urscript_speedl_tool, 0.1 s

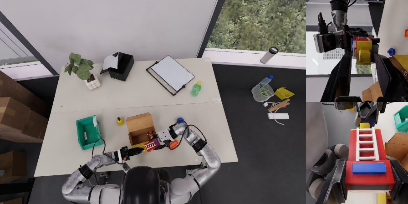R 1 800 141, -82 42 -39, -41 3 91, 40. L -56 791 116, 96 3 28, -2 100 -3, 30. Camera 1002, 0 90 43, 100 0 0

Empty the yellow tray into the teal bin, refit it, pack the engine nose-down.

speedl(in_tool([0.000, 0.000, 0.000, 0.00, 0.00, 0.00]), a=5) # right
rq_move(255) # right
speedl(in_tool([0.002, -0.001, 0.017, 0.00, 0.00, 0.00]), a=5) # left
rq_move(177) # left
